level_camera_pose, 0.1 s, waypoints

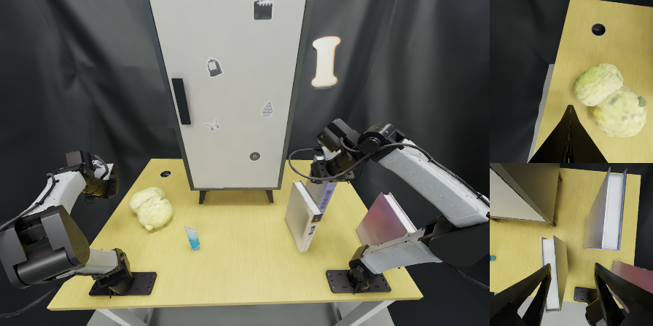R 261 425 462, -9 88 48, 99 2 14, 64. L -524 555 517, -11 83 55, 98 1 18, 0. Camera 723, 0 61 79, 100 0 0
R565606365491588548599502514064 L369639379489583555598501518000

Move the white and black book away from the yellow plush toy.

R560608358493587549599501513063 L365646379486578561598501521000
